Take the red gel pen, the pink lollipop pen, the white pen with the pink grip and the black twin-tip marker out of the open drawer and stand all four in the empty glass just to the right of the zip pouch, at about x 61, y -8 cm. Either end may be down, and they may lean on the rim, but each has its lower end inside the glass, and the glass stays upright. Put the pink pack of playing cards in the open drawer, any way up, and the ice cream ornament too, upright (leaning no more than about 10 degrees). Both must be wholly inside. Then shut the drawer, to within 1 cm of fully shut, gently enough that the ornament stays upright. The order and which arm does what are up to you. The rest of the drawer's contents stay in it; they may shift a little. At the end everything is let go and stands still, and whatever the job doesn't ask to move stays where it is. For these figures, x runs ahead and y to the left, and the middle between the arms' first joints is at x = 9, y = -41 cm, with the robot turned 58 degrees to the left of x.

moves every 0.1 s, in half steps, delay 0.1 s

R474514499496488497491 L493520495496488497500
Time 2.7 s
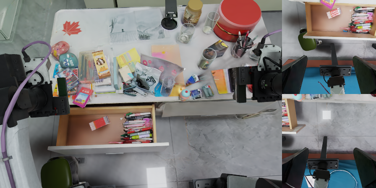C567 R587651317497589545600500506087 L435648308500589545600498505087

R446528497495476493491 L485538488495476493500
R432536495493470493494 L484548486493470493500
R428532493495468491490 L478542483497464494493
R432524493499470490491 L476536485503460494493
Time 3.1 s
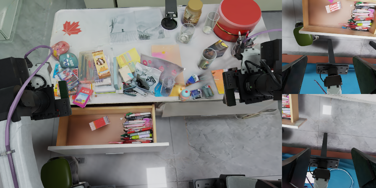C567 R579656316493592539599501517079 L435655307501592539599495511087

R436522494502472488495 L474534484503460496495
R436524494502470488491 L474538484501458496500
R436526494502470488491 L474540486501458496500
R440524496501472490494 L474538486501460496500
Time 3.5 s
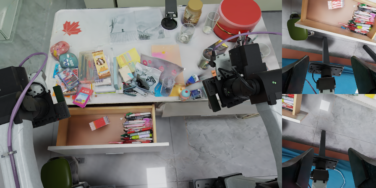C567 R566662315490594533593497536064 L431664304498594535595491530080

R436528496499470490490 L474540484499458496493
R436534500497470490490 L474540486499458496493
R436538500494470487494 L474540484499460496495
R435546502492468487491 L474540482499458496500
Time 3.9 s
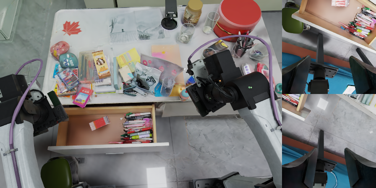C567 R554666313487594530585495552052 L428673302496595529588489547074

R433546501492468485491 L474542482499458496500
R437542500494468487494 L476540483498460498500
R434542499494466487491 L474540482498458498493
R432544499494466487491 L474542484496458497493
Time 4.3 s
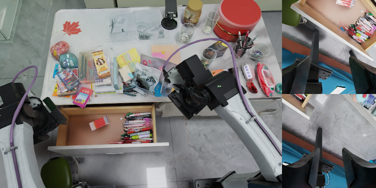C567 R543672312487596524576494565044 L425680299495597525578488561073

R434540499496466487494 L474542484496460497500
R431538501495466489491 L474544482495460495500
R431534503497466490492 L474550482493458495500
R430530507497466492495 L476552483493460495500
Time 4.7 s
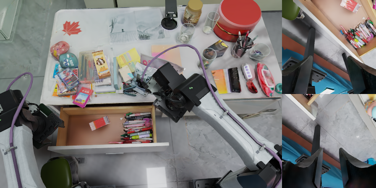C567 R531681311489598515561494579030 L421688296493597521564488576066

R429534505497464492488 L478558483491460493488
R427538504497464492488 L476560483489460492488
R429538501495464491492 L476558483489460492493
R427542500495464491500 L478562483489460492500
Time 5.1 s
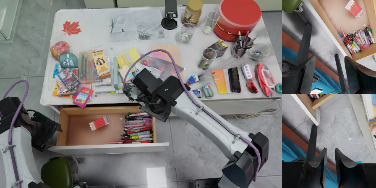C567 R520688311491599511546495588016 L418697294494598516548488587055

R430546499493464491500 L480564481489460492500
R430548497493464491500 L480564481489460492500
R432554497493464491500 L482568482489460492500
R434558497493464491500 L486570484489460494500
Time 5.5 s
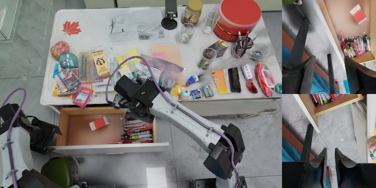C567 R509696311495600506530496595015 L415707292497599511532491594055

R438556496491466493500 L488572486489462494500
R452544496493472493500 L489554489490470497500
R460538495493476495500 L491552491492472497500
R467532494493478495500 L493548491492476497500
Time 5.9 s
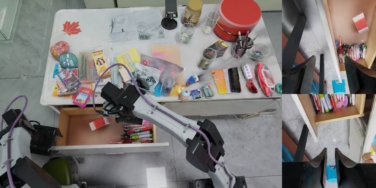C567 R500704311497600504517497599015 L414716291498600507518493598055

R467530492493480495500 L497550490491478495500
R471530488493482495500 L500546488491480495500
R480528485491484493500 L500538488492482497500
R486522486491486493500 L502530486492484497500
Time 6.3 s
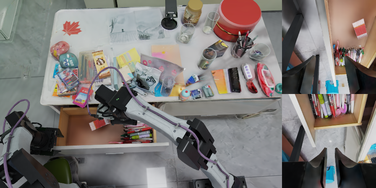C567 R494709312497600503509497600015 L413722291499600506509494599055

R487520488491488493500 L502526486492486497500
R494518483491488493500 L502526484490486497500
R494518481489488490500 L504526482490486497500
R497520479489488490500 L504528482491486495500
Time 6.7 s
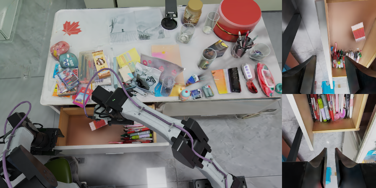C567 R491711313497600503504497600015 L412726292499600506504494600055

R499518480489490490500 L505522480491490495500
R509514477489492490500 L505516480490492497500
R511508477489494490500 L507510481490494497500
R511506479491496491500 L507508481490494497500
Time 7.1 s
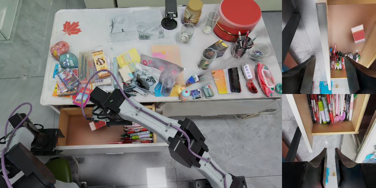C567 R489713313497600503501497600015 L412728292499600506501494600055

R511506479491496491500 L507508481490494497500
R511506479491496491500 L507508481490494497500
R511506479491496491500 L509508481492496497500
R510504485493498493500 L508506483492496497500
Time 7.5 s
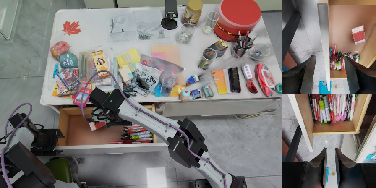C567 R489713312498600501500499600015 L412729291499600505500495600055

R507502491495498495500 L506502487494498497500
R504500497 L503500492
L505498495
L505498495
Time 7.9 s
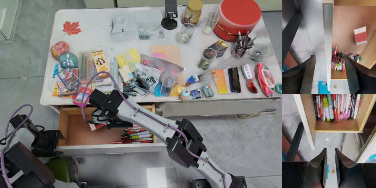C567 R490714310501600498499502600015 L412730290500600503498497600055

L504498497
hold
hold
hold
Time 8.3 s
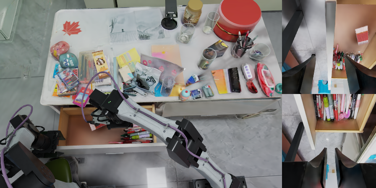C567 R490714310501600498498502600015 L413730289501600501498499600055

hold
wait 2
R506526515514498504500 L499522504
R513554526524496505500 L499544506
R514562532531494506500 L499554508
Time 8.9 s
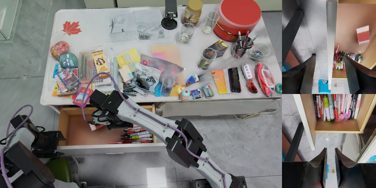C567 R492718309503600497498503600015 L413731289502600500498500600055

R499544554544494516500 L494558511506500503500
R480528574555492527500 L492556517509500505500
R476514575557492530500 L489550519509500507500
R474522577555492527500 L489542519509500507500
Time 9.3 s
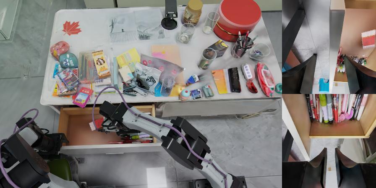C567 R499733310506600506494494600015 L414739288504600498498502600055

R475530581555492525500 L489534519509500507500
R476526577551494523500 L490528517509500507500
R478530578547494522500 L494520513507500505500
R473534581545496522500 L494512511507500505500
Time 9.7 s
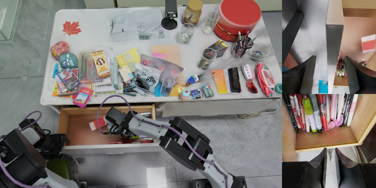C567 R500743315501598522489478597015 L414744288503600499498501600055

R478542576540496517500 L494508511507500505500
R484560573533500512500 L497506510507502505500
R495572572525502509500 L499506510505502505500
R497568568523504507500 L499504510506502503500
